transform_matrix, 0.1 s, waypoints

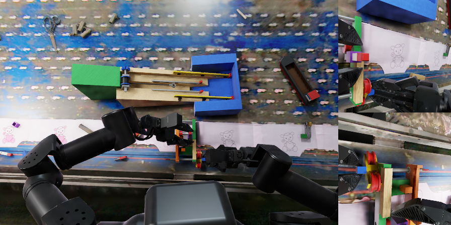R 216 -89 23, -1 52 -85, 100 1 0, 12. L 307 -21 69, -7 -70 -71, -99 -2 11, 41. Camera 153 -7 1102, 24 7 -97, 1 -100 -7
right matrix: -0.003 1.000 -0.006 0.216 0.854 0.006 0.520 -0.089 0.520 -0.004 -0.854 0.023; gripper: 0.012
left matrix: 0.089 -0.994 -0.070 0.307 -0.716 -0.015 -0.698 -0.021 0.692 0.112 -0.713 0.069; gripper: 0.041

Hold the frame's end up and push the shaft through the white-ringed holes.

right matrix: -0.015 1.000 -0.006 0.216 0.855 0.016 0.519 -0.091 0.519 0.003 -0.855 0.022; gripper: 0.000
left matrix: 0.080 -0.994 -0.071 0.307 -0.712 -0.007 -0.702 -0.023 0.698 0.107 -0.708 0.074
